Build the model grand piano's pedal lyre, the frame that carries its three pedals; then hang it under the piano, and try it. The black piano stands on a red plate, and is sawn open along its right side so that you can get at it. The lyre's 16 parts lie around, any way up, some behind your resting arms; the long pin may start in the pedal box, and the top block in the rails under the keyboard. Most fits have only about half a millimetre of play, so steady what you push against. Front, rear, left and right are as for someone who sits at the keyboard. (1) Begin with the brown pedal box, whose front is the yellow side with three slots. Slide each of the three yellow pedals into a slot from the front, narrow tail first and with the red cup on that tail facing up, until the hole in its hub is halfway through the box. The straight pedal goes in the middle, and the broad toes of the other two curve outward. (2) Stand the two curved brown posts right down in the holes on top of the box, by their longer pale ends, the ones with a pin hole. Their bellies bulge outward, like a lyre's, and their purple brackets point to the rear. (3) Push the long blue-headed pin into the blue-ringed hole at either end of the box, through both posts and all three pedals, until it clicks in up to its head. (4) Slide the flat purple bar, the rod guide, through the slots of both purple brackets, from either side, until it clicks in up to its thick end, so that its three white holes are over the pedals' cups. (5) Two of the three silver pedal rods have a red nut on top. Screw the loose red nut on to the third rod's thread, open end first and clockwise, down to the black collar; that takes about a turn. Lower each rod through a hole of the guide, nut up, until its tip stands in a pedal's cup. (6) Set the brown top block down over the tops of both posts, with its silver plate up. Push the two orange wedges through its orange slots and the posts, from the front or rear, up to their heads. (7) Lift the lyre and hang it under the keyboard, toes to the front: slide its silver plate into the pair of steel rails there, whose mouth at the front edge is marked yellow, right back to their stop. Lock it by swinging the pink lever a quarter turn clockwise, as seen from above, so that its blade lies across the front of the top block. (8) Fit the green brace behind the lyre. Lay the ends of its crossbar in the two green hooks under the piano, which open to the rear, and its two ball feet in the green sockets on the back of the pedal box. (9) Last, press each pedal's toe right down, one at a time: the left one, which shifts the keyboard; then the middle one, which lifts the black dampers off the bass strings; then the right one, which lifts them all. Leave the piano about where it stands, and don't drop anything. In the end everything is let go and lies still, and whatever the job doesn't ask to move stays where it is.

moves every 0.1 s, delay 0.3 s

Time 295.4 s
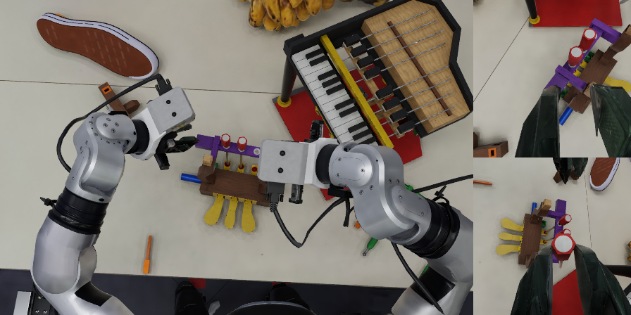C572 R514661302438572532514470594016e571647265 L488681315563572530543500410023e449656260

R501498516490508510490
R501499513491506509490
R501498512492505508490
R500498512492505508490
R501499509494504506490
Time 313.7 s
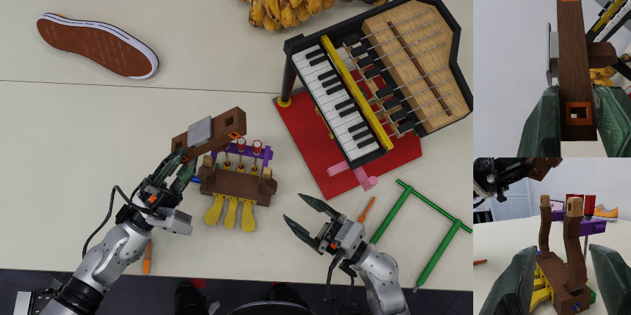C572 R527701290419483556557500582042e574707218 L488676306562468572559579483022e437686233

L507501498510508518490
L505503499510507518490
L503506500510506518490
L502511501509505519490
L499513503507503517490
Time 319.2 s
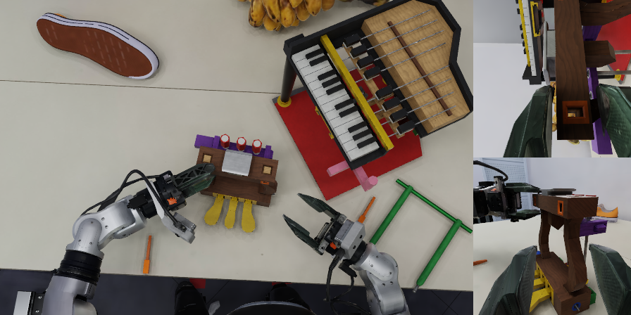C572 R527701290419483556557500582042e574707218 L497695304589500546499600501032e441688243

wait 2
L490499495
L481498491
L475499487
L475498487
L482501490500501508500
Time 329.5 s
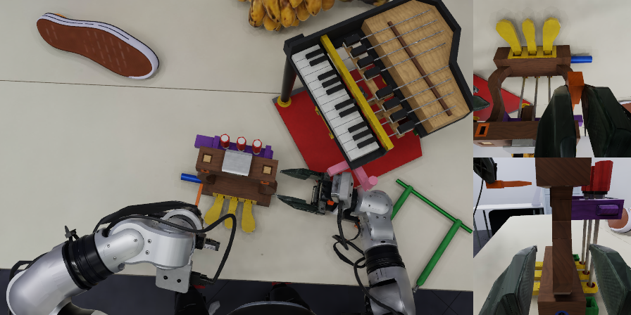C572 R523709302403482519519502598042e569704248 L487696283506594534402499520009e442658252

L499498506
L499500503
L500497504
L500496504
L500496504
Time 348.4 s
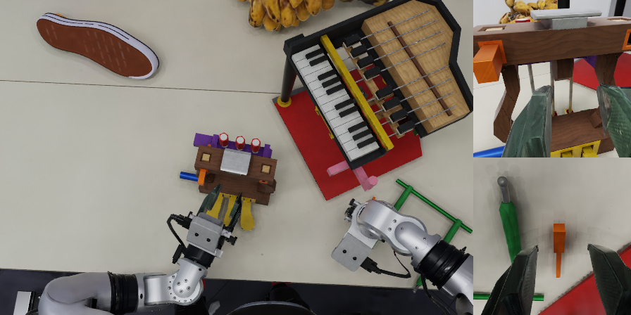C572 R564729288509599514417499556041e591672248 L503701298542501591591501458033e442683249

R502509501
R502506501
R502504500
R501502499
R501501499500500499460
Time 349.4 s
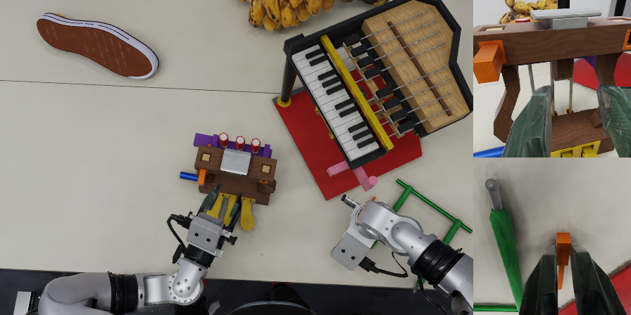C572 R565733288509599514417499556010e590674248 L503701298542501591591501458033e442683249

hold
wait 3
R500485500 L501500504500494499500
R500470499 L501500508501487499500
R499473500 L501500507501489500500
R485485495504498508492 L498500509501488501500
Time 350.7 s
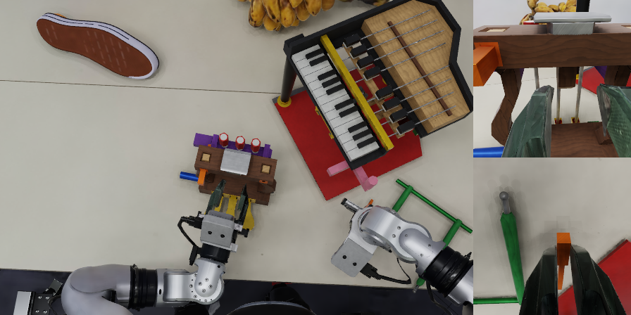C572 R560726285501599517417491554010e592670246 L504701302524499597597499476033e449689253

R475473479488496493492 L502500511
R484478485490497493492 L502499509
R486479487490497491492e482483527 L502500505
R483476489490496489492e475464531 L502500502
R482479488490496489492 L502500501
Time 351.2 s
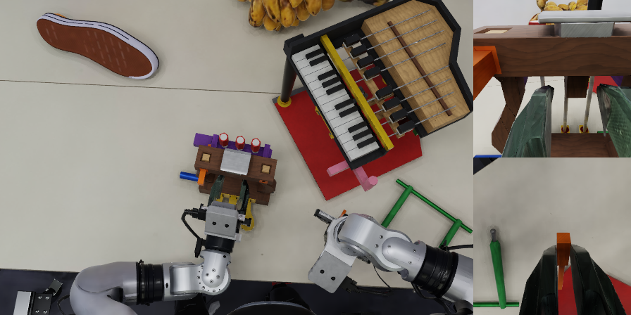C572 R546716277496600508413493548010e589669251 L504701306520499598598500480033e451691254

R484488488490497490492 L501500501500501500467
R478486494494496493492 L502499501500501500467
R471480500499494494492 L501499500500500500481
R483487501499498496492 L500500500500500500487e500504496
R481490504502497499492 L501499500500500500487e499504496
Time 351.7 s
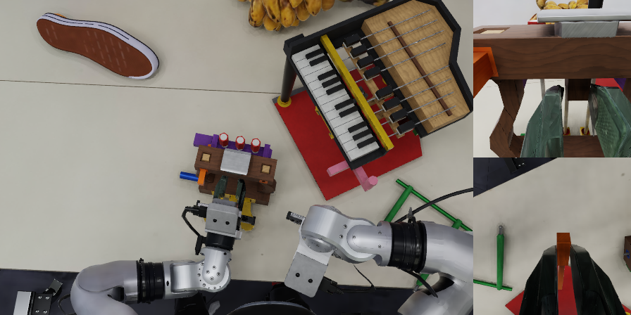C572 R535705274510600499408509537009e577657264 L504702307520499598598500480014e451691254

R474489508506495502492e478482503 L500499500500500500487
R468485510509493503492e473477502
R479489508506497503492
R483494507505498503492
R482493508506497504492
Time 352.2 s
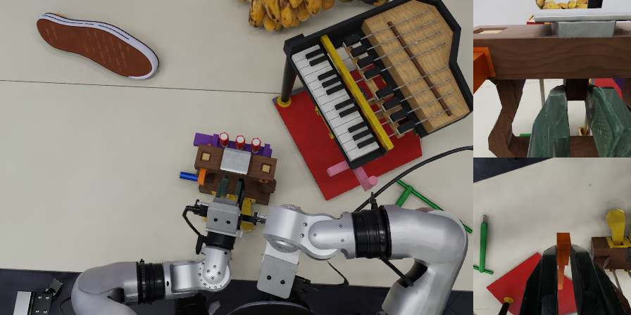C572 R525700275512599505405510528009e566650269 L504702307520500598598500480014e451692253

R481492509507497504492e488484496
R483492510508497505492e490482494
R482493509507497506492 L503501499
R481494508506497507492 L504501499
R480492509506497508492 L505501499
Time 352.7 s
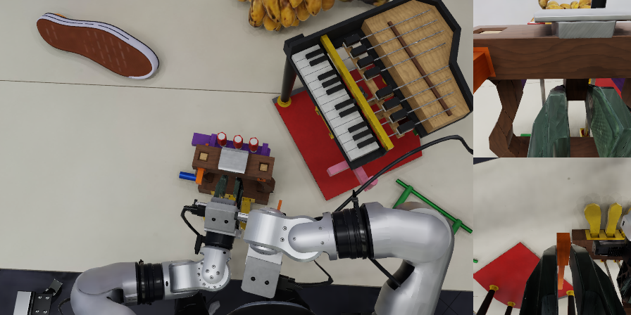C572 R519698277511599511403508524009e560645269 L503701307518500598598498482014e451692253

R481492511506497508492e493489495 L505501499
R481492513506497508492e493488495 L507501498500503501490
R481492514505498508492 L508502498500504501490
R482493513504499508492 L510502497500504502490
R483493511505500508492 L511502497500505502490
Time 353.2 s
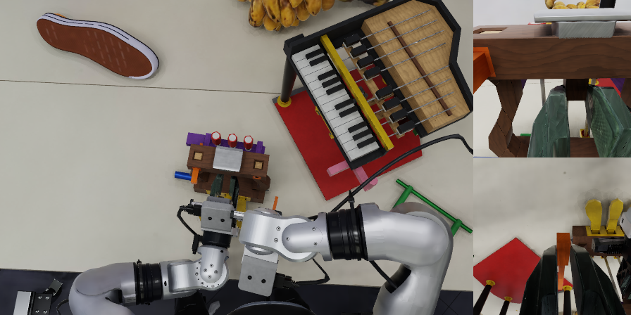C572 R518698278511598513403508522009e558642268 L501701308515499599599498485014e450692253

R484492510505500508492 L512502496500506502490e502505498
R484492510505500508492 L513502495500506502490e502505498
R484492510505500508492 L513501495501506501490
R484493509505500508492 L514501495500506502490
R484493509506500508492 L514501495500506502490
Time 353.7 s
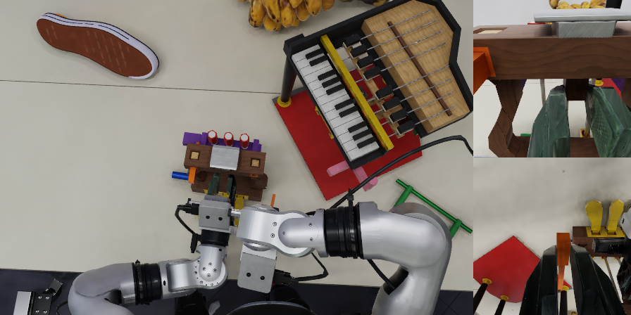C572 R517698279511599513402509520009e556641267 L500701308514499599599498486014e450692252

R484492509506501508492 L514502495500506502490
R484492510506501509492 L514501495500506501490
R484492510506500509492 L514501495500506501490
R484492509506500508492 L514501495500506501490
R484492509505500508492 L514501495500506501490
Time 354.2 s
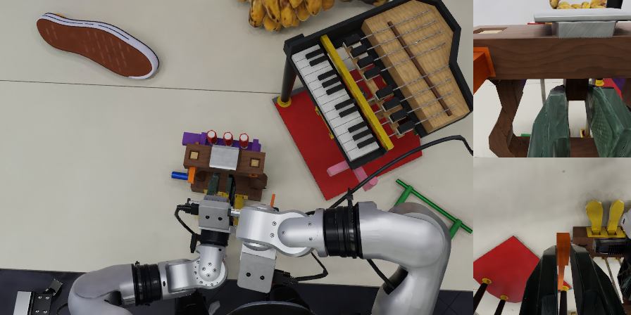C572 R517698279512599513402509520009e556641267 L500701308514499599599499486014e450692252

R484492509505500508492 L514501495500506501490
R488494507504500506492 L510501496500505501490
R492496505503500504492 L506501497500504501490
R496497503502500503492 L504501498500503501490
R499498501501500501492 L502501499
R500499501e498490494 L501501499
R499495502502500503492e501488492
R499492503503500505492
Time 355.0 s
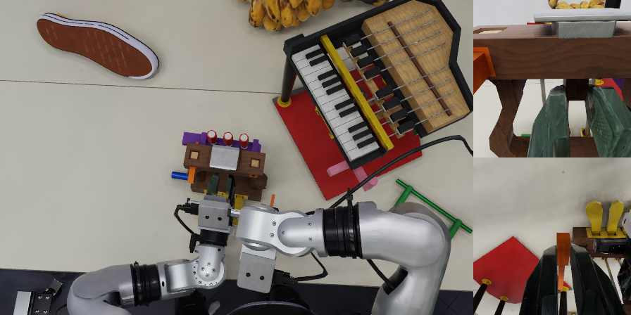C572 R517698279512599512402509520010e556640267 L500702308515500599599500485014e449692251

R499492504503501505492
R501493503504501504492
R501492503504501505492
R501493503504501504492
R499494503503500502492
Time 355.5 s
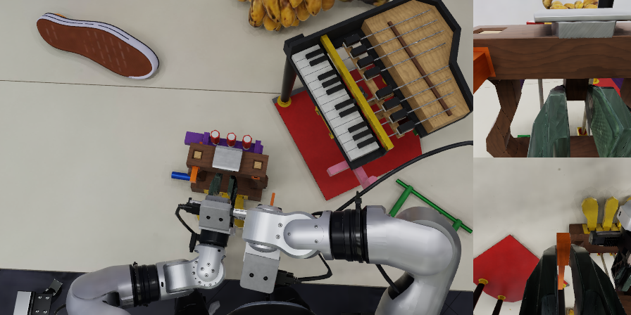C572 R517697279507599515402504519010e558638265 L501702308518499598598500482014e449692251

R498496503
R499496503
R499496503
R499496503
R499497503
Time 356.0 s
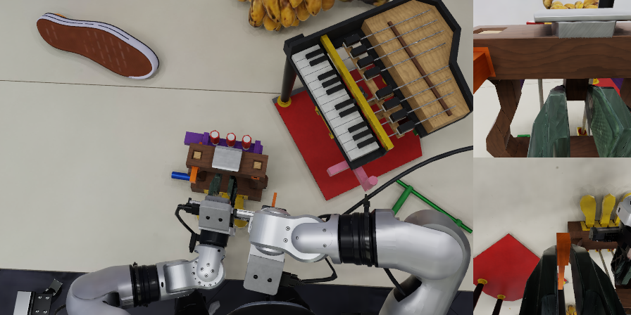C572 R518696279504599516402501520009e560637264 L501702308518499598598500482014e449692251

R499498503
R499499502
R500499502
hold
hold
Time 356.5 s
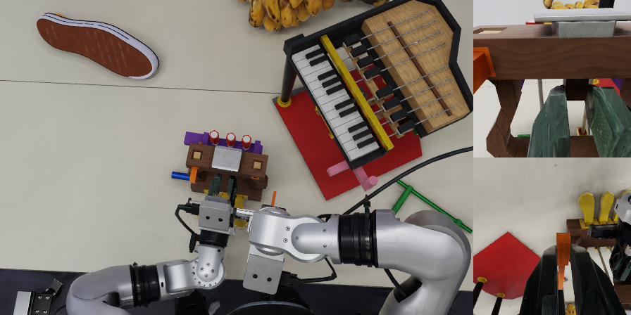C572 R517695279504598518402500520009e560637264 L501702308517499598598500483014e449692251

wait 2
R493499503499499500492
R487498507499498500492
R486497507
R488498506498499500492
R490499505498499500492
R491500504
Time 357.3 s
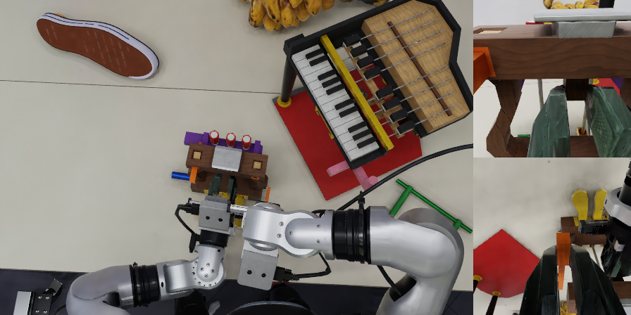C572 R514694281503598518402500518009e557637265 L501702308517499598598500483014e449692251

R492500504498499501492
R492501503e491497499
R494501502499499500492e492495498
R498503500
R500505499
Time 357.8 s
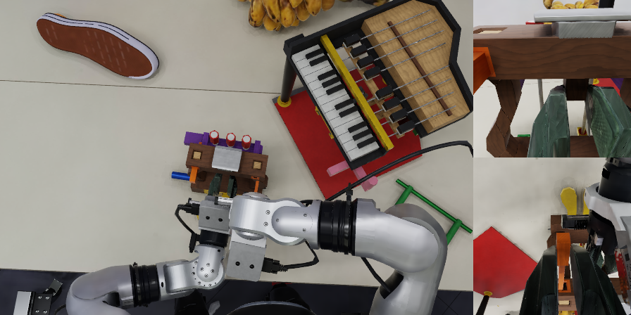C572 R510693284502599517401499516009e554638266 L501702308517499598598500483014e449692251

R500504499
R500505499
R501504499
R501503499
R501502498
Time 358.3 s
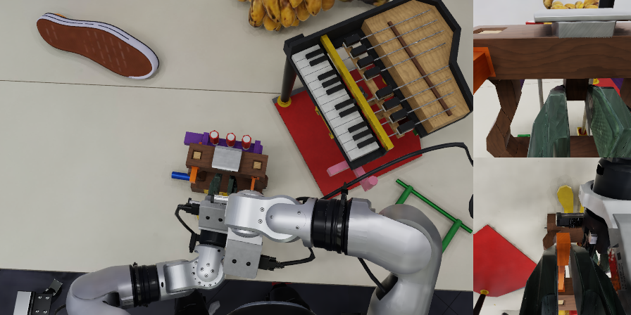C572 R509694284502599517401500516009e552637265 L501702308517499598598500483014e449692251

R501502498
R501502498
R501502499
hold
hold
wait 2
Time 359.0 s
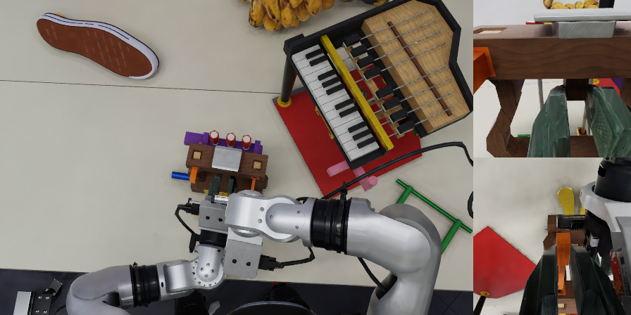C572 R509695284503599516401500516010e552637266 L501702308517499598598500483014e449692251

R500501501499500500492
R501501502498499501492
R500501503
R500499504
R500499506
R500499507
R501499508
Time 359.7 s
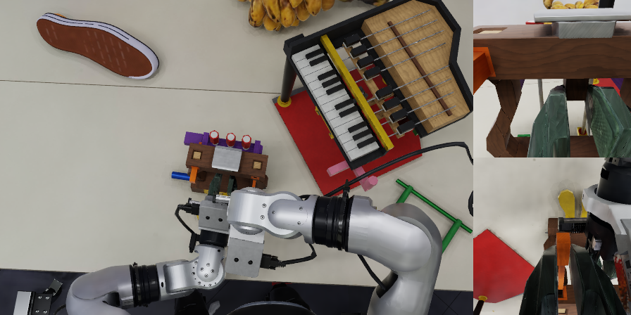C572 R509696284502599513401500516010e552638266 L501702308517499598598500483014e449692251

R501499510
R501499511e497498499
R501499510e497497498
R502499509502503500492
R501499509503504501492
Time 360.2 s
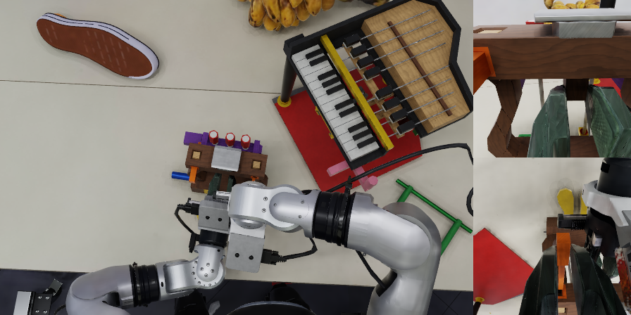C572 R509696285501599512401500514010e552639267 L500702308517499599599500483014e449692251

R501499509503504500492
R501498509503503500492
R502498508503503500492
R502498508503503501492
R502498508503503501492
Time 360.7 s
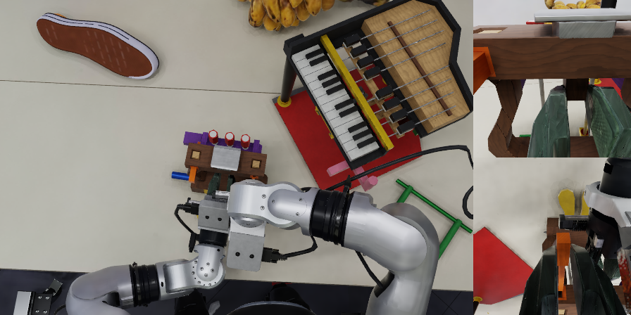C572 R509696286502599511401501513010e552638266 L500702308517499599599500483014e449692251

R502498508503503501492
R502498508503503500492
R502498508503503500492
R502498509503503500492
R502498509503503500492
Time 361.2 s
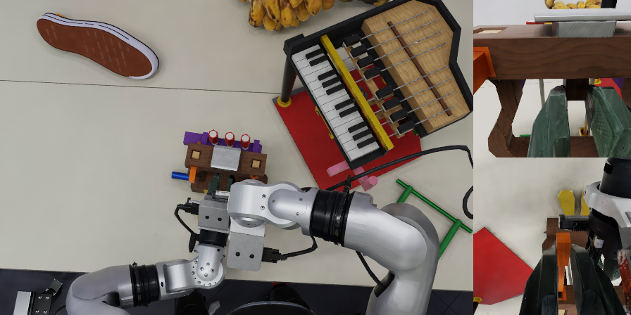C572 R509696286502599511401500512009e552638266 L500702308517499599599500483014e449692251

R501497506503503500492
R500496503504503500492
R500496501504504500492
R499496499503503500492
R498498494
R498498495
R499499497
R498498499
R498498500
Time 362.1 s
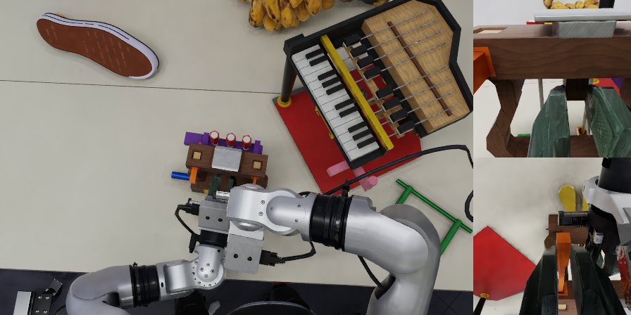C572 R510695285503599514401501516009e551637265 L501702308517500598598500483014e449692251

R499498500
R499498500
R499498500
hold
hold
hold
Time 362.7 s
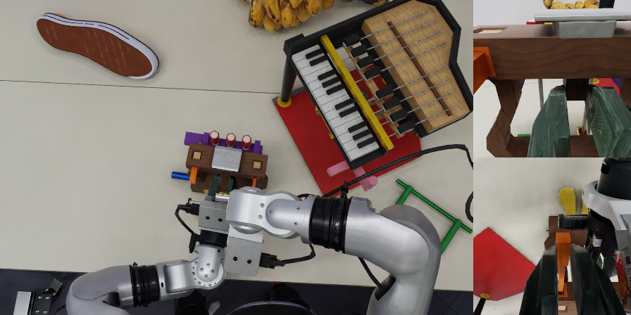C572 R509695285503599515401500516010e551637265 L501702308517499598598500483014e449692251

hold
R500500501498500501492
R501501502495500502492
R501501502496500502492
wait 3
R501501500
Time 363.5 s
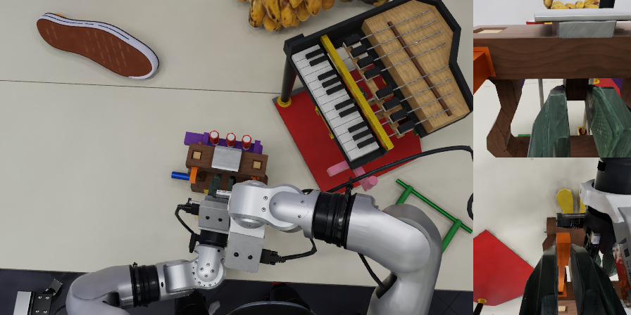C572 R509695285500599512401498516010e552637266 L501702308517499598598500483014e449692251

R501502500
R501502500
hold
hold
hold
hold
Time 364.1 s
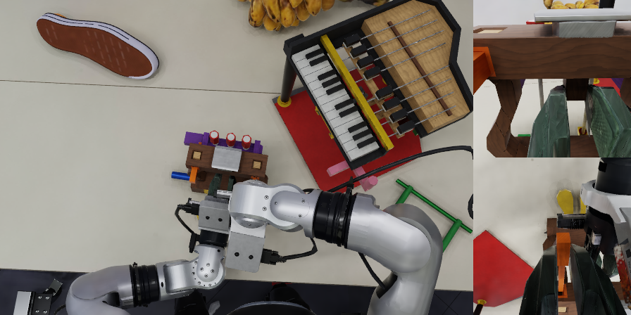C572 R510695285500599511401499516010e552638266 L501702308517499598598500483014e449692251

R501501501
R502501503
R502500506
R501499509
R501499509
R501499508
R501500508
R501500507502503500492
R501500508502503500492
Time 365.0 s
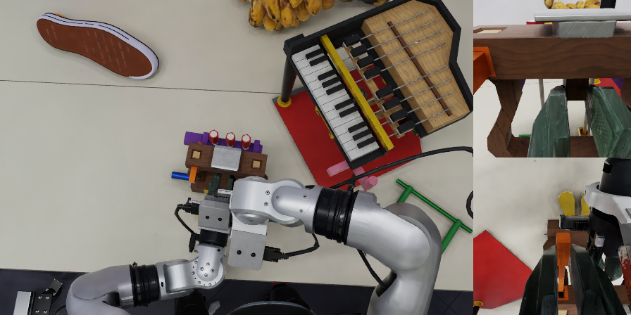C572 R510696285501600509401499514010e552638266 L500702308517499599599500483014e449692251

R501500507502503500492
R501499508502503500492
R501499507502503500492
R501499507502503500492
R501499507502503501492
